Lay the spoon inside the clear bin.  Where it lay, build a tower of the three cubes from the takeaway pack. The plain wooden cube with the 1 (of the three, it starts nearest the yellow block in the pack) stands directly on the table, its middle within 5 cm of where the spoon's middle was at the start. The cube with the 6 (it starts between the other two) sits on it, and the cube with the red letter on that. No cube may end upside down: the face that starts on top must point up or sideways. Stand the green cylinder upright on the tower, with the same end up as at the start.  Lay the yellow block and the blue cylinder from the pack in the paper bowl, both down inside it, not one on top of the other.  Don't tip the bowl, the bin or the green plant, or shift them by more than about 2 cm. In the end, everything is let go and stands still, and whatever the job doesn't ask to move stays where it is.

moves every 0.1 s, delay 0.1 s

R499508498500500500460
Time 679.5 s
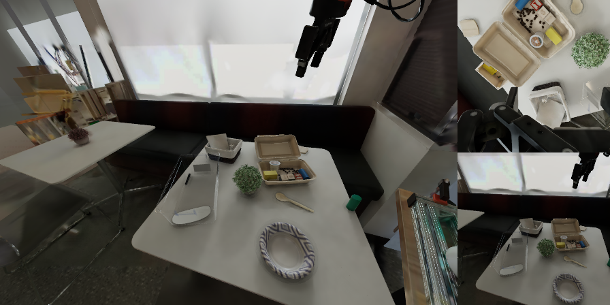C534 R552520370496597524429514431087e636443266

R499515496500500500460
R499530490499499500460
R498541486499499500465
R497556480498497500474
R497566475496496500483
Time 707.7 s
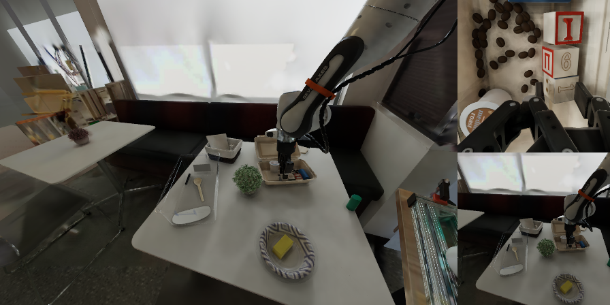C534 R553624379501599483499483401038e601470333

R497500497
R497500497
R497500497
R497500497
R497500497
R497500497
R498500498
R498500498
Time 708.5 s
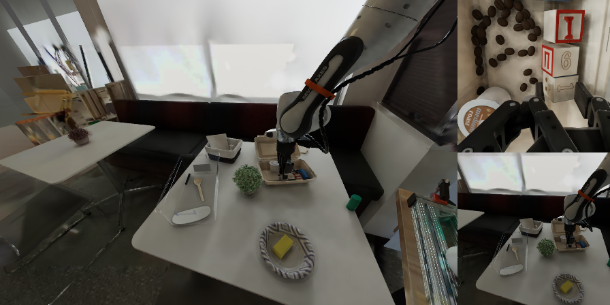C534 R553624378501598483501483402038e601470333

hold
hold
hold
hold
R500500500500500500511
R500500500500500500511
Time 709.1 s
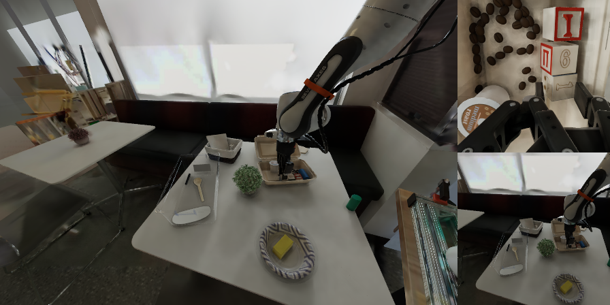C534 R553624378500598482501482402045e601470332

R500500500500500500509
hold
R500502500
R500505500500501500500
R499508500
R499510500
R499509500
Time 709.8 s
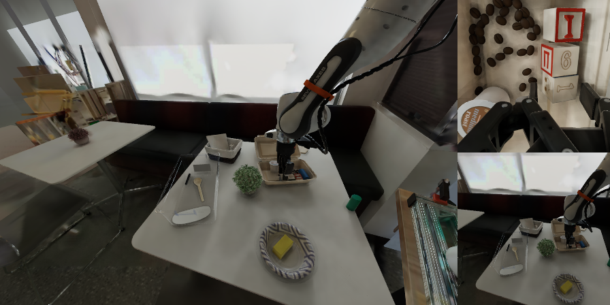C534 R553625378500598483501483402050e600470333

R499507500
R499505500
R499503500
R499503502502501500500
R499503503504501500500
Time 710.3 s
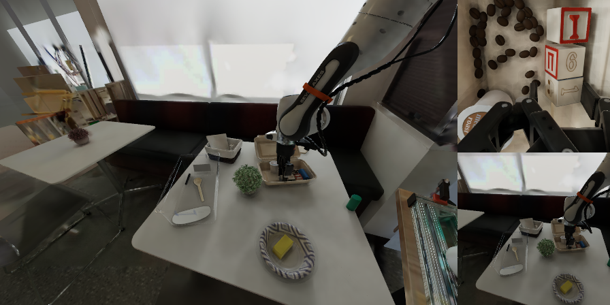C534 R553626379500599483501483401050e600471333

R499503504506501500500
R500503503508501499500
R502502500509501499500
R503501498510502498500
R505500496508502498500
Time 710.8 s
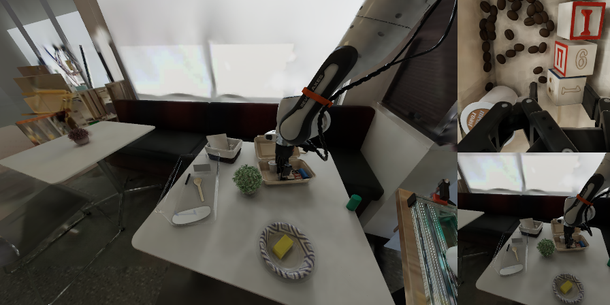C534 R551627381499600492501492400050e597471332

R506498495505501498500
R506497495503501498500
R506496497
R506496497
R506496497
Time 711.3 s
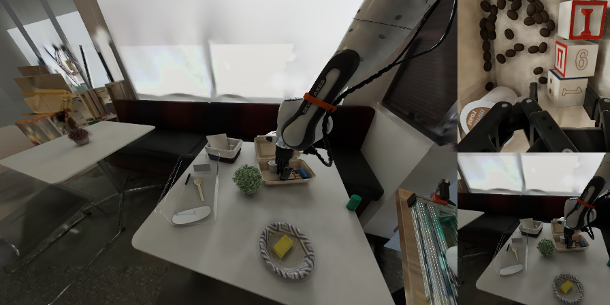C534 R551628381499600495501495400050e595471331

R506496496
R505496496
R505496496
R505496496
R505496496
R505496496
R505496496
R503496497
R502497498
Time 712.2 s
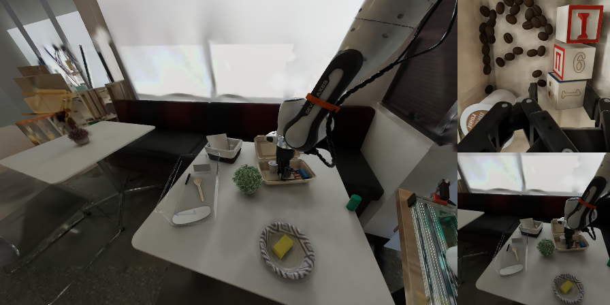C534 R552628380500600496500496400050e595471331

R501498499
R501498499
hold
hold
hold
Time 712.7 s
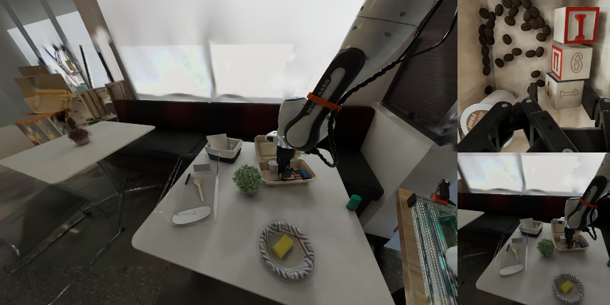C534 R552627380500600497500497400050e596470330

hold
R500500499500500500460
R500500500500500500460
R500500500500500500460
R500500500500500500463
R500500500500500500470
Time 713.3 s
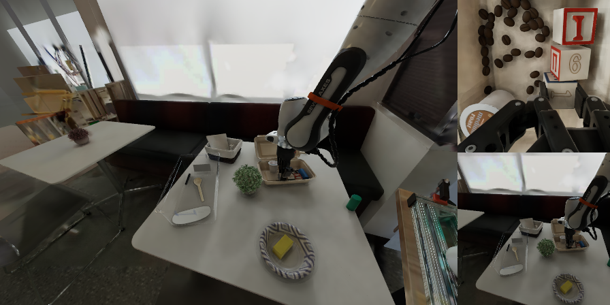C534 R552627380501600497500497400030e596470330

R500500500500500500470
R500500500500500500470
R500492499
R499484497
R497468496
R495455495
R495450485
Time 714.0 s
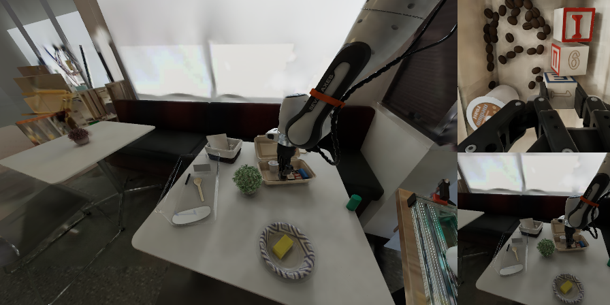C534 R552621381500600499500499400030e597466326

R496450476
R502467454498500498490
R507484436498500497490
R512503425498500496490
R512515424500500497490
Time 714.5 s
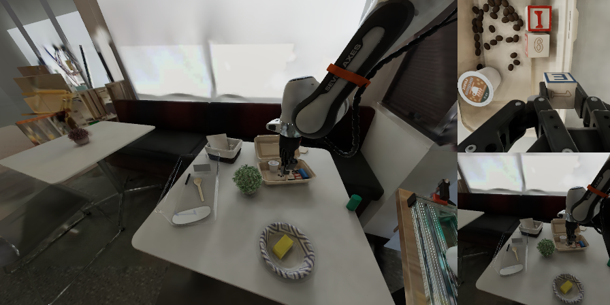C534 R552611366503600498501498400030e600457316

R510525439501500498490
R509532455
R505533477
R501534492
R499530501
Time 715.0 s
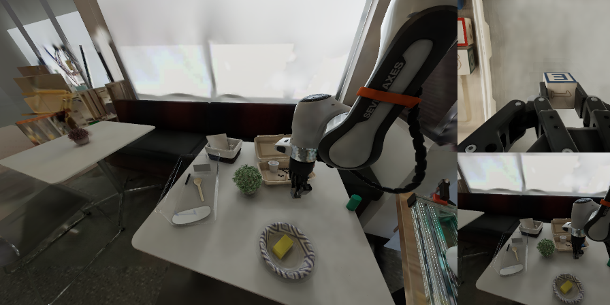C534 R555621347504600499501499400030e595457313

R497526504
R497521505
R496518505
R495514505
R495510506
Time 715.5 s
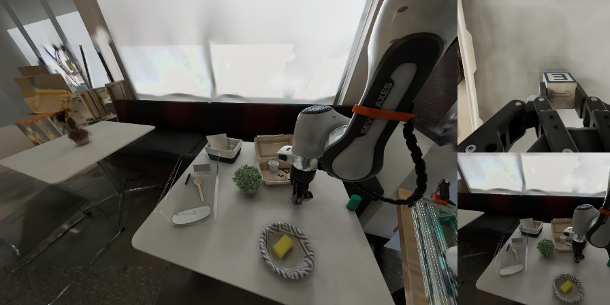C534 R557626347504600499501499400030e592461316

R494508506
R494507507
R494507507
R494507507
R494507506
R495506505
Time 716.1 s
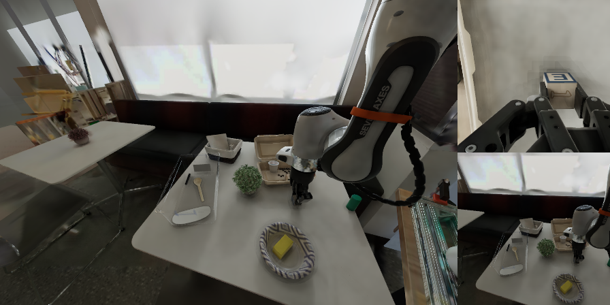C534 R556626347504600499501499400030e591461316

R497505503
R498504502
R499502502
R499502502
R499502502
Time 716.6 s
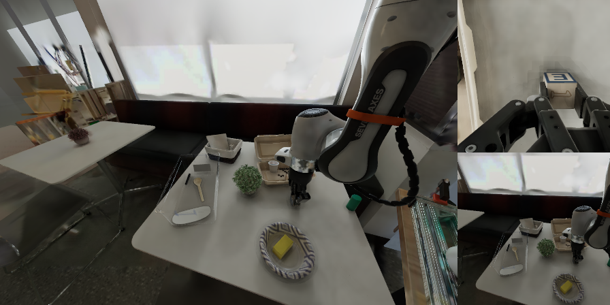C534 R555627348504600499501499400030e590462317

R498502502
R498502502
R498502502
R499502501
R499501501
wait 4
R499501501500500499514
R500501500500500499508
R500501500500500499508
hold
R502492499
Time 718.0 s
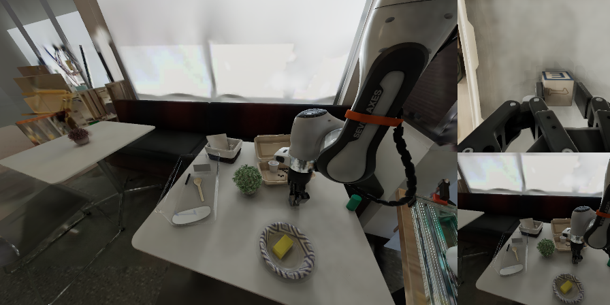C534 R555628348505600499501499400038e590462317

R503483497
R503466500
R504450502498500499500
R508443521495500500500
R512442540491500501500
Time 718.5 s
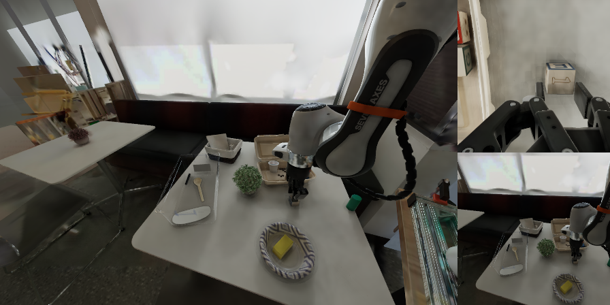C534 R553620351504600499500499400038e595459316

R517455561489499502500
R518469573487499503500
R513492565486498503500
R507511554487498504500
R496531530489498504500
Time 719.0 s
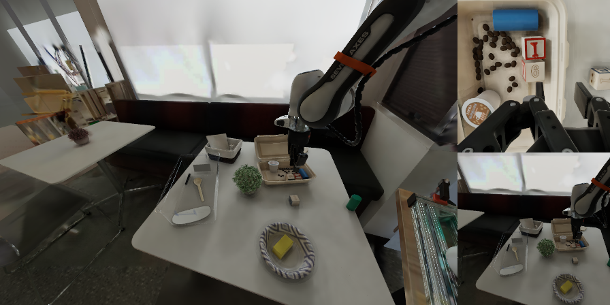C534 R562608378503599490499491400038e605457319

R490544511491498504500
R488542497492498503500
R488535492494498503500
R491523493497498503500
R493514493498498503500
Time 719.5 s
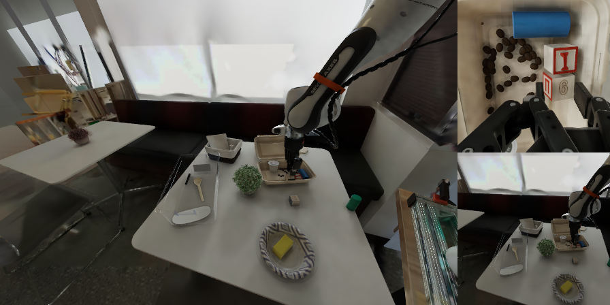C534 R561622380503599484499484401038e604466330

R494505495499498503500
R495500497499498503500
R495498498499498503500
R495498498499498503500
R495498498499498503500
R496498498499498503500
R496498498499498503500
R496498497499498503500
R496498497499498503500
R496498497499498503500
R496498497499498503500
R496498497499498502500
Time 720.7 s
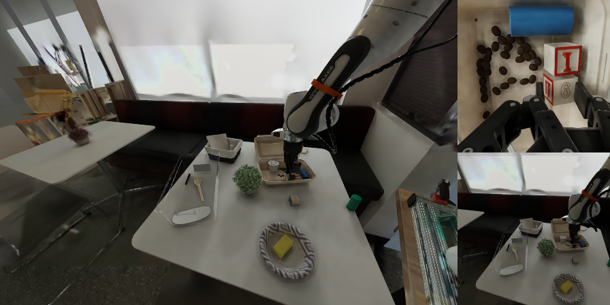C534 R561624379502599484499484401038e603468332

R496498497498499502500
R497498497
R497498497
R497498497
R497498497
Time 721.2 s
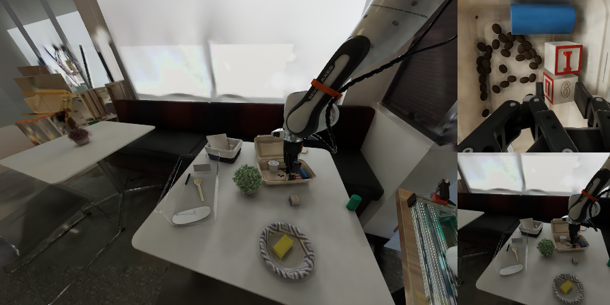C534 R560624379502599483500483401038e603468332

R497498497
R498498497
R500498498
R501499499
R501499499
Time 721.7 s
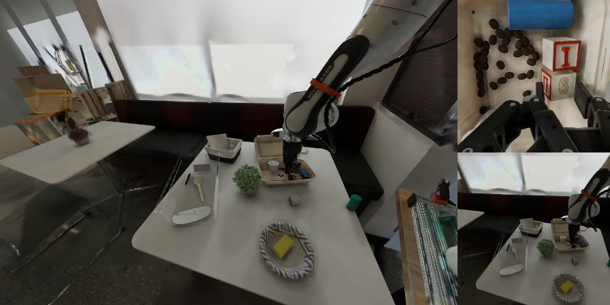C534 R559624379501599483501483401038e603468332

R501499499
hold
R501499499
R502499499500500500510
R502499499500500500510
R501499499500500500508
R501499499
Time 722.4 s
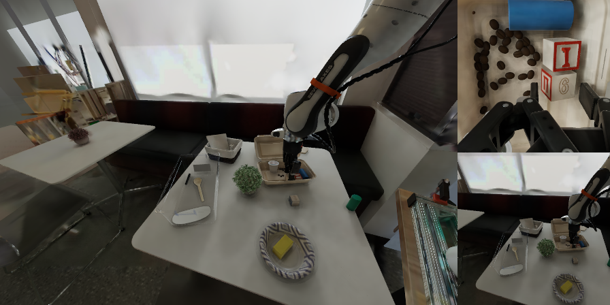C534 R560624379500599483501483401048e603468332

R501502499
R501505499
R501508499
R501508499
R500508500
R500507502
R499506503
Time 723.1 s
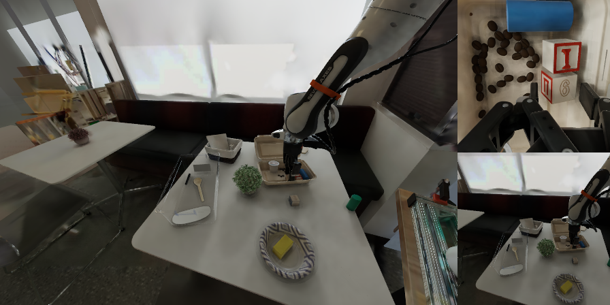C534 R560625378501598482501482402049e603469332

R499506503
R499506505503500500500
R500506506505500500500
R500506507508500500500
R501505506510500500500
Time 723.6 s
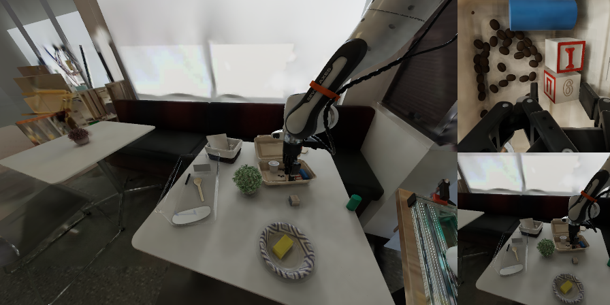C534 R559626379499599484500484401049e602469333

R502504503512499499500
R503503501512500498500
R504501500510500498500
R504499499507501498500
R505497500505501498500
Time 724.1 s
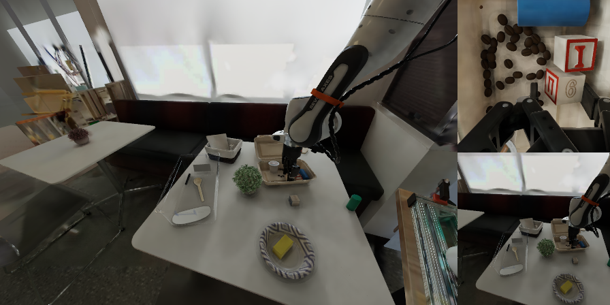C534 R558628380499600492502492400049e600469332

R506496501504501498500
R505496502504501498500
R505496501504501498500
R504496501504500498500
R504496501504500498500
R504496501504501498500
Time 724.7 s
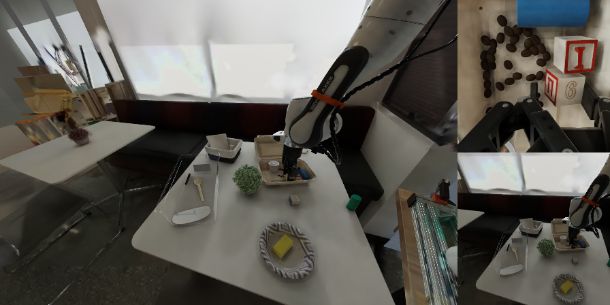C534 R559628380499600493502493400049e599469332

R504496501504501498500
R504495501504501498500
R504495501504501498500
R504495500504501499500
R504496500504501498500
R504496500504501498500
R504496500504501498500
R504496500504500498500
R504496500504500498500
R504496500504501499500
R504496500504501499500
R505496500504501498500
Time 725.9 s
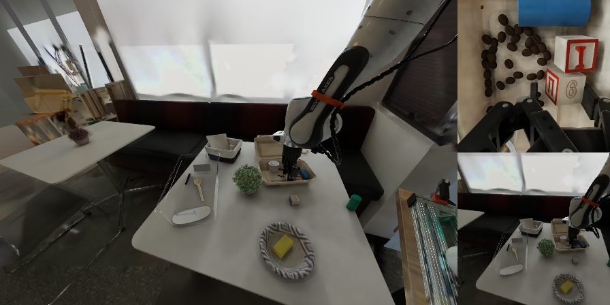C534 R559628380499600493502493400049e599469331

R505496500503501498500
R505496500503501498500
R504496500503501498500
R504496500503501498500
R504496500503501498460
R504496500503501498460
R504496500503501498460
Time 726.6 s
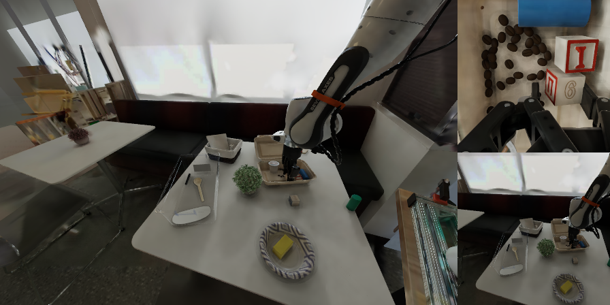C534 R559628380499600494502494400037e599469331

R504496499503501499463
R503496499502501499469
R502498498501500500470
R502498500501500500470
hold
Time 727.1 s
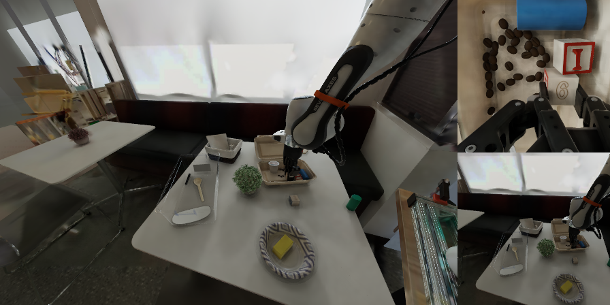C534 R559627380500600495501495400030e599468330

hold
hold
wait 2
R500491498
R499482496
R496464495
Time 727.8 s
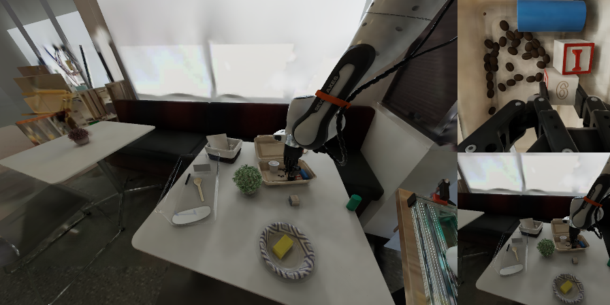C534 R560625380500600497501497400030e600466328

R494449493
R490444477499500498490
R489445462
R489462438499500497490
R491479421500500496490
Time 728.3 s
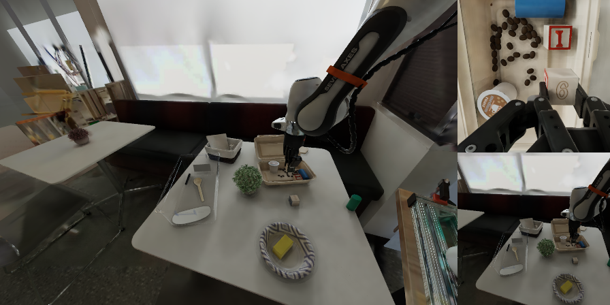C534 R555608371501600499501499400030e602457316

R495500419500500495490
R497514427501500496490
R498525453
R499532476
R499530495
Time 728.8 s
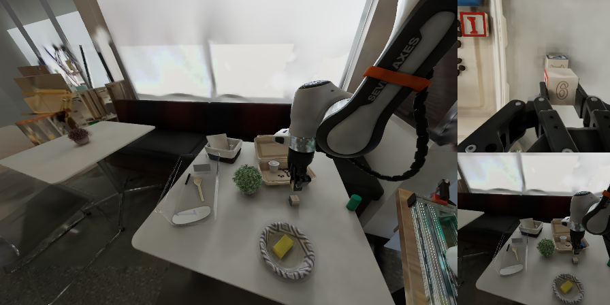C534 R553612348505600500502500400030e600453308

R499528503
R499524504
R498520504
R496515504
R495510505
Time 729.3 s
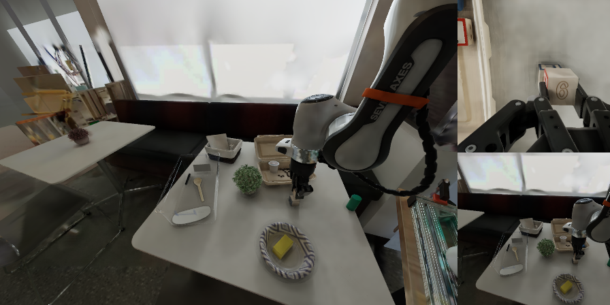C534 R555619347505600500501500400030e596456311

R494508505
R494506506
R494506506
R494506506
R494506506
R494506506
R495506505
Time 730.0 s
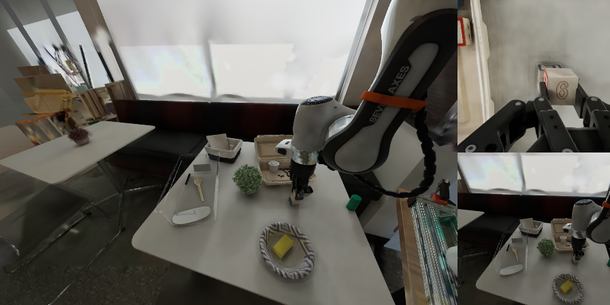C534 R554619348505600500501500400030e595457312

R497505504
R498504502
hold
hold
hold
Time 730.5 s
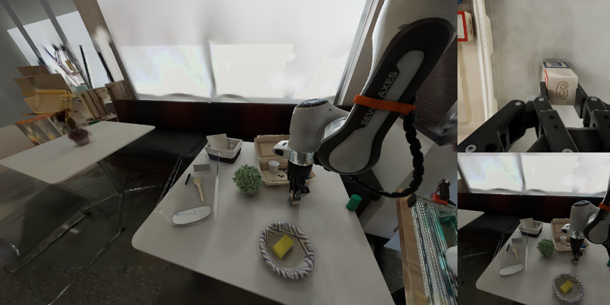C534 R553621349505600500501500400030e594458314

R501498499
R501498499
R501498499
R501498500
R501498500
R501498500
R501498500
R501498500
R501498500
R501498500
R501498499
R501498499500500500540
R501498499500500500540
R501498499500500500540
R501498499500500500532
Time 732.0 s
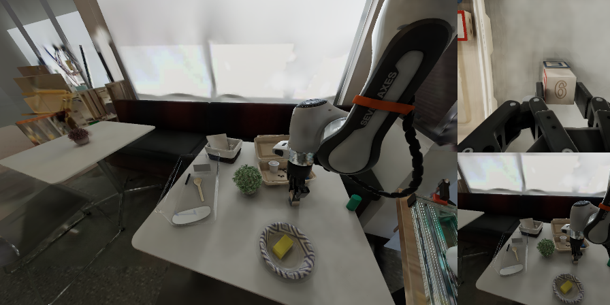C534 R553621349505600500501500400046e594458313

R502490498500500500524
R503482497500500500515
R505468497500500500507
R507457497
R516455512
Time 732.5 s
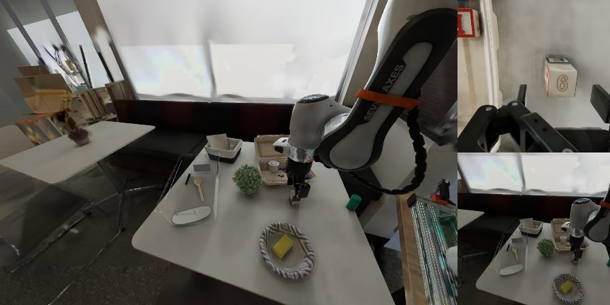C534 R553614350504600502501502400070e599455310

R525457528
R538471545497500501500
R545485554497500502500
R547500558496499503500
R545510559496499503500
